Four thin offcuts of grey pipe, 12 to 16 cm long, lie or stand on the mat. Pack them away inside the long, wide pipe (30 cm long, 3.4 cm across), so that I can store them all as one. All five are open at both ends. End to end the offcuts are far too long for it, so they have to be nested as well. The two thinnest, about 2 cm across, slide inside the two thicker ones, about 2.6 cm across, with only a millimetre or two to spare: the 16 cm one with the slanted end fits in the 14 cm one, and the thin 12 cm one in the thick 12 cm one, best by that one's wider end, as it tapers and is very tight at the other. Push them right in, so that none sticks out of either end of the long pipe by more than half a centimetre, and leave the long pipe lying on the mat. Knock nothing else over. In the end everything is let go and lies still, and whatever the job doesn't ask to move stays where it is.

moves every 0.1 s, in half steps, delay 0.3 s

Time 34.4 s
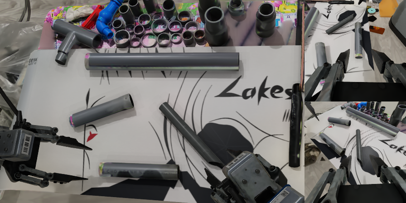C565 R485658291454566560579499561045e603572254 L433658292577564493491499400049e363583212

hold
hold
hold
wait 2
R496512505 L507514501
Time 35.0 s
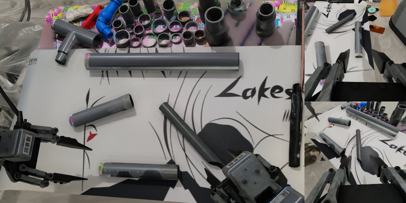C565 R485658291454566560579499561045e602572254 L433659292577564493491499400049e363583212

R491526509 L516526500
R486546519 L525548495
R480560527 L530562493
R489542517 L519544492
R493532513e489524506 L512532493
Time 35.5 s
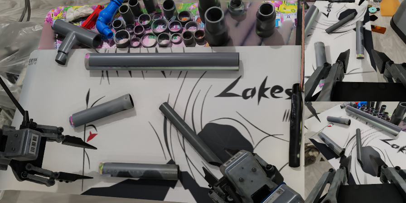C565 R483662292454566560579499561045e600574256 L435661293577564493491500400049e364584213

R491532512e489528506 L509532500
R491532509498500501460 L511532496500500500460
R495520507500500500460 L508524493498500501460
R496508505500500500466 L501512497500498500462e501492506
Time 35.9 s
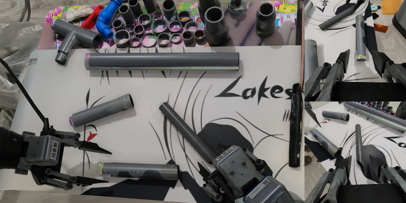C565 R481670296455566560579499561045e596578260 L439669292577564493491500400049e366587215

R498504501500500500482 L502508499500500500476e501490506
R502482499500500500482 L499484494498502501476
R501458497500500500482 L497460495498500501476
R513424500499492503490 L497428515506504499490
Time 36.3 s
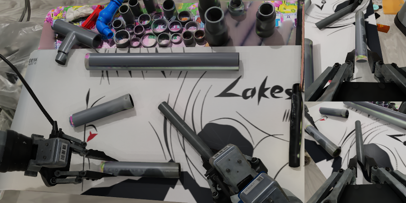C565 R479673297454566560579499561019e595580261 L441672292577563494492500400025e366588216

R525404500498486505490 L496410534515508499490
R555402504497480506490e609448374 L496408564523512496490
R567408498496470509490e611462341 L492416577529514495490
R583412507496470509490 L487424589531514494490
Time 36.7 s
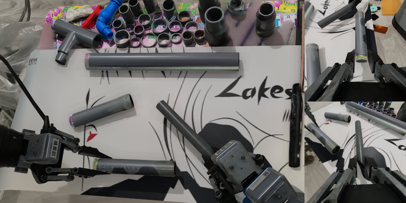C565 R482664296452567557577501564019e601575255 L440664293577564494490502400025e366584216

R582414508495472507490 L482424587531514494490
R581414515497474506490 L484424588530512493490
R577414515497472506490 L484424587530512493490
R539420522496474505490 L501428556526510493490
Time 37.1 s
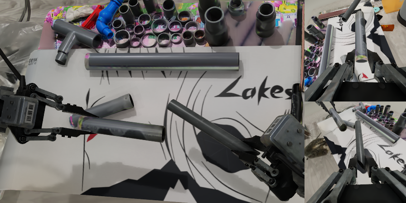C565 R495648293437567540560509579019e620568227 L439647308579562497479522405025e370580222

R502426529495478503490 L522430527524508494490
R478442521496482502490 L530444502519508494490
R478456519499488503490 L533458489513508495490
R487478509500494500490 L518480490506506499490
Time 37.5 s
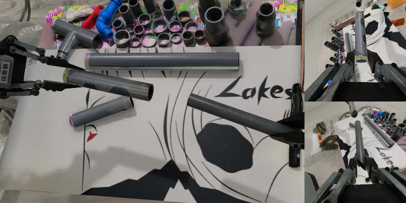C565 R505633294428566523542515589019e624568214 L438633321582558502473542413025e376578230

R497492506 L507492496
hold
hold
hold
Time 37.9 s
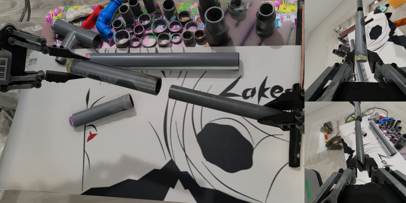C565 R501626297426565516535517592019e622567221 L443626320583555503470549418025e374576228

hold
R496504502502498508490
R495510503505498513490
R494532506507498521490
R490540508509496529490
R493552508507494530490
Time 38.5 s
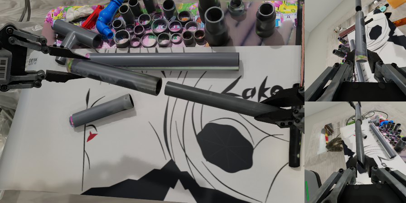C565 R500625298423562517534516593019e622567221 L443626320583556503470549418025e374576228

R491554509508494532490
R491554509508494532490
R493556508507494530490
R497546506505496522490
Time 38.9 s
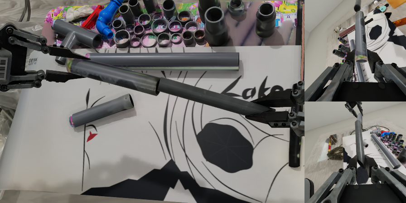C565 R497630300411542519527514595019e621568224 L443626320583556503470549418025e374575228

R499538503503498514490
R495520503501500506490
R490512503
R490504503
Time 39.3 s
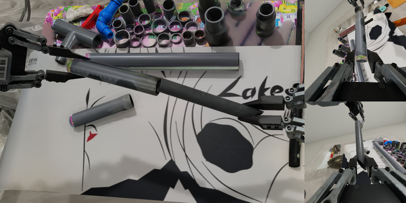C565 R495637302404522517520513597019e616570235 L443626320583556503470549418025e374575228

R490504503e497512504
R496502500498500496490e503508494
R497496499496500493490
R504480495493504483490
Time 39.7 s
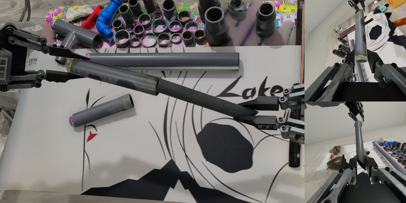C565 R493639303404520517520513597019e615571237 L443626320583556503470549418025e374575228

R507468492493506474490
R504458491492504473490
R500456491492504473490
R498454492493504470490
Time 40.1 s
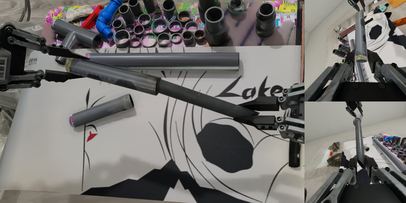C565 R494639303407531518524516596019e617570234 L443626320583556503470549418025e374575228

R495454491493504470490
R492456493493504474490
R490460494494504476490
R486472499496502484490
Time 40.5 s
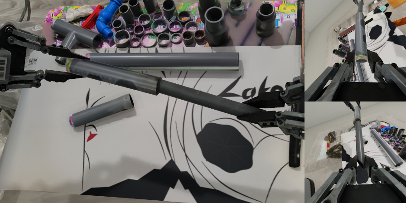C565 R495633301417553518531517593019e620567228 L443626320583556503470549418025e374575228

R485480501499500494490
R493492499
R496496500
R497496499
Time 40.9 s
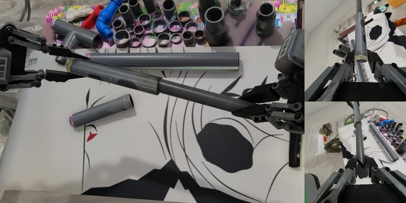C565 R493627301426565517536517592019e619566229 L443626320583555503470549418025e374575228

R497496499
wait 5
R482498505
R466500512
R449502519
R443506525
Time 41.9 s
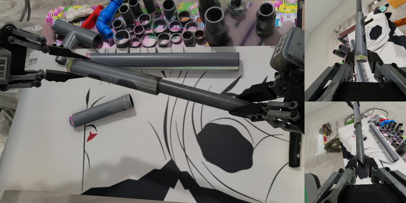C565 R493626301426565517536517592019e618565230 L443626320583555503470549418025e374575228

R437508526
R437508527
R448508522
R459508518
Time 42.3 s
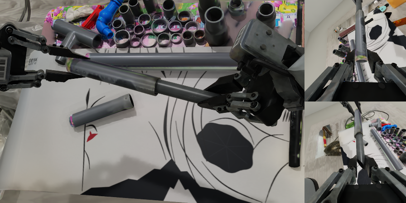C565 R481625304426565517536517592019e613564241 L443626320583556503470549418025e374575228

R482508510499500498514
R500508504499500498512
R527510492494498485510e497472499
R549512482491496471500e494454501
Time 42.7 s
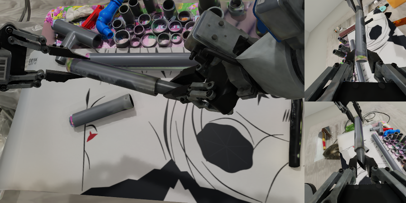C565 R471625308426565517536517592019e606562250 L443626320583556503470549418025e374575228

R559504483490494465500
R561502483490494465500
R540506494496496480478
R521512505500500491478
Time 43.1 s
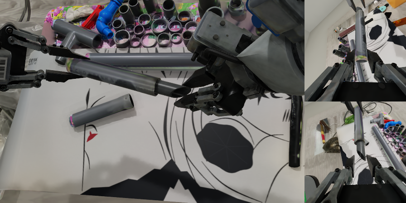C565 R477627305434575511535517592029e605557251 L443626320583556503470549418025e374575228

R488518511498502496485e468462517
R459510518e446450534
R453506526
R454506528
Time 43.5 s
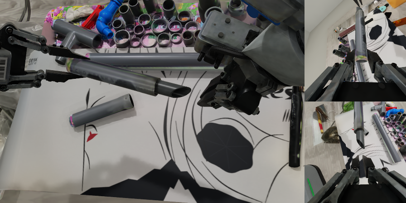C565 R481627303443582507535517592008e600544252 L443626320583556503470549418025e374575228

R463508520
R475508516e455466518
R486508512e461458508
R499508510
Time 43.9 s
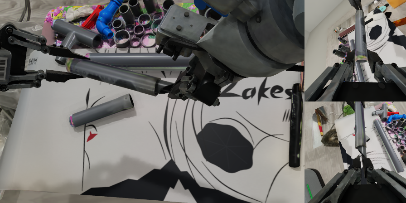C565 R471627307443582507535516592006e590537259 L443626320583556503470549418025e374575228

R512500505
R521490500e498466483
R538476491e511456466
R551470486
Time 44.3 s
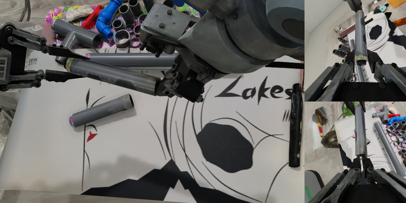C565 R467628308444582507535516592006e584531260 L443626320583556503470549418025e374575228

R545474487501500497539
R534484491500500500539
R518496495500500500529e498474483
R511504499499502498510e486474492
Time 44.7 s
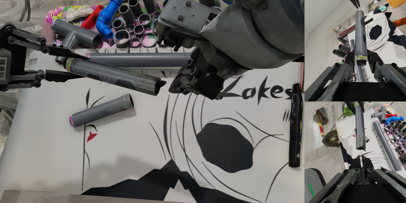C565 R474622307444582507535516592011e587525255 L443626320583556503470549418025e374575228

R506506499
R507506501
R505506502
R505506502
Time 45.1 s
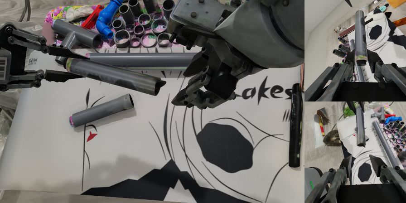C565 R476620306443582508535516592044e588522251 L443626320583556503470549418025e374575228

R503504501
R503504501
R503502501
hold
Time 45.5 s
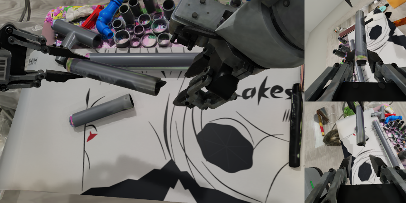C565 R477620306444582507536516592044e588522251 L443626320583556503470549418025e374575228

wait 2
R506504515503498501513
R509508529505496504513
R515514549507494508510
R520518562508492510500e492514518
R522518561507494508500e489512517
R518524563506494506500
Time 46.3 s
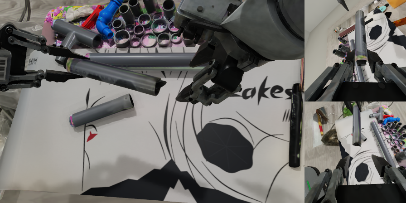C565 R478621308443582508534514593054e588523252 L443626320583556503470549418025e374575228

R512528564507494508500
R511528558507494508500
R491536546506496506500
R472546540505496504500
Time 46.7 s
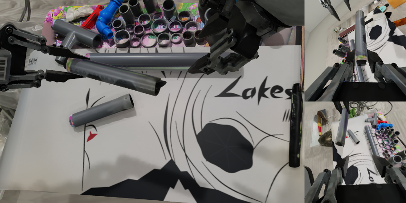C565 R481625322437577509527511596057e586527257 L443626320583556503470549418025e374575228

R471542527e476540536
R470542524501498502500e479542532
R458546523502498504500
R465540515
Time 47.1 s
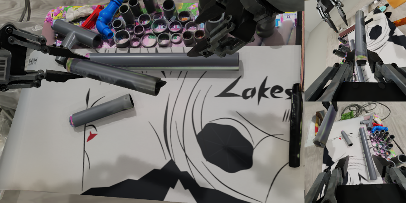C565 R479633331434574510523508597057e581533263 L443626320583556503470549418025e374575228

R469536515501498502500
R464536522502498504500
R462542518502498504500
R467538516502498504500e478542521
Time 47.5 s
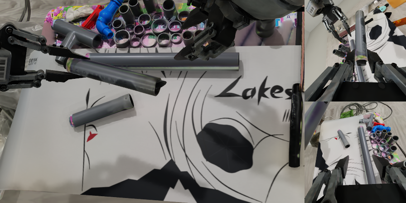C565 R473641335433574510521507597057e575540269 L443626320583556503470549418025e374575228

R474530514502498504500e485538518
R474526512503498505500
R478522510503496505500
R483522507
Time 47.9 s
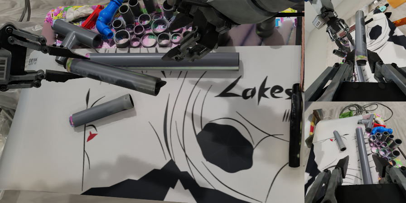C565 R466648338431572510520505598057e570546274 L443626320583556503470549418025e374575228

R486518508504498503500
R485514506
R489512504502496504500
R489508504502496504500
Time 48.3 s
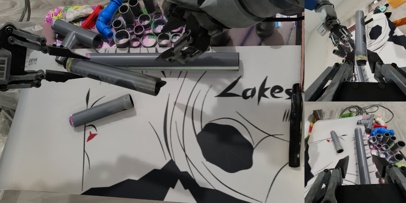C565 R463652340430570510518504598057e567551276 L443626320583556503470549418025e374575228

R491510505504498503500
R488508502504496503500
R489508501
R490508503502496504500
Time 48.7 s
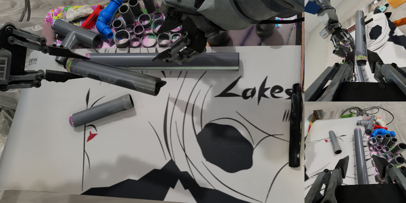C565 R461655341428569510516502599057e564554277 L443626320583556503470549418025e374575228

R490508503503496505500
R492510502
R493506499
R493502499501498502500
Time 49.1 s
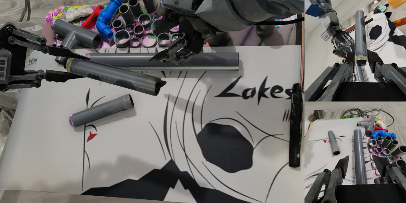C565 R459656342426567510514500599057e563556278 L443626320583556503470549418025e374575228

R495500498
hold
hold
hold
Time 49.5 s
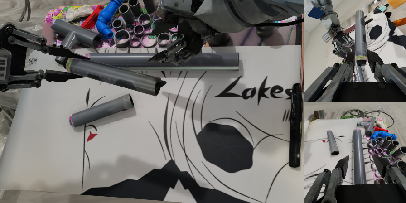C565 R458658343426566510513499599057e562558279 L443626320583556503470549418025e374575228

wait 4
R495508498
R488518500
R478536501
R471546505
R472548504
R480542504
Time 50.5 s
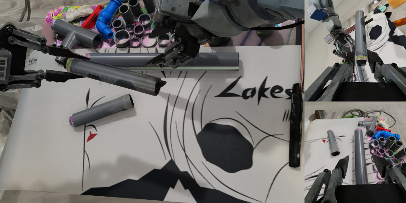C565 R457659342425566509512500599057e561559279 L443626320583556503470549418025e374575228

R488534507
R489530506e492534502
R494520506500502500460e498526501
R496514505500502500460
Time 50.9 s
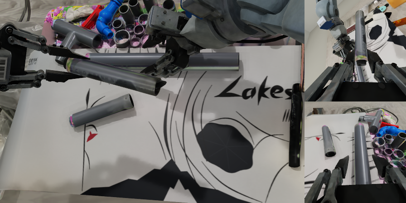C565 R451669342425566509512499599057e555566281 L443626320583556503470549418025e374575228

R501506506500502500460
R500504504500500500467
R501488502500500500467 L497504486497496499490
R503472501500502500467 L492510473496492500490
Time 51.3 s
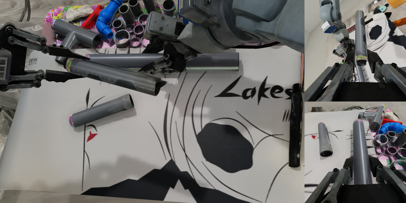C565 R449672343425566510512500599034e553570281 L443626320583556503470549418025e374575228

R513450495504500500490 L484522450492486502490
R522438495507498501490 L484526433490484503490
R521448493506496499490 L489522438490488503490
R536462483511494499490 L494518444490490503490
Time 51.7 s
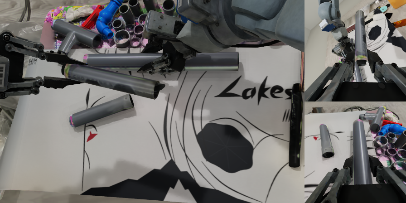C565 R450670342425566509512499599034e555568281 L442627317583556506474547416025e370575223

R553470471515492499490e572474477 L494518447489486501490
R559476470513492500490e576480472 L489520447489484501490
R552474467514492501490 L491520450489486501490
R554474466517490502490 L494516455489486501490
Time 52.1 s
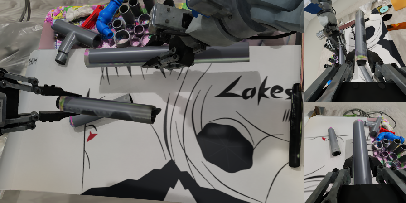C565 R456661339426566511508492599034e563560278 L439631307581558511483541410025e361575210

R562478464517492502490 L491514459489484501490
R536486478510496501490 L497510474494490501490
R535484476510494501490 L499508478494490501490
R548478471514490501490 L495510475491486500490
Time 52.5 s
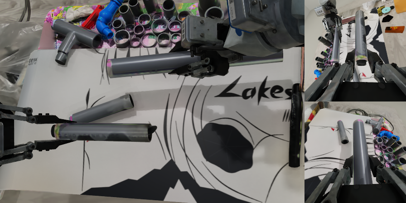C565 R468657333425565514501481598034e577556273 L436634298579559516494533406025e355574200

R566480471516492500490e575502450 L490512469488484500490
R562478468519492501490e577508444 L494510472488482500490
R557474467519490506490 L495510473488482500490
R546478468516490505490 L496508477490486499490
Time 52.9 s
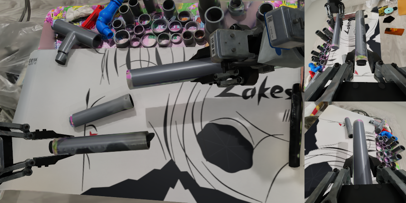C565 R478655327424563515495472596034e587554266 L435636293577561520503528404025e353573192

R551480472518490504490 L498508480489484497490
R556476469523488505490 L498508480487480498490
R536484483514494504490e541514455 L499506485491488500490
R528486485515492506490e535518460 L507502492495492498490
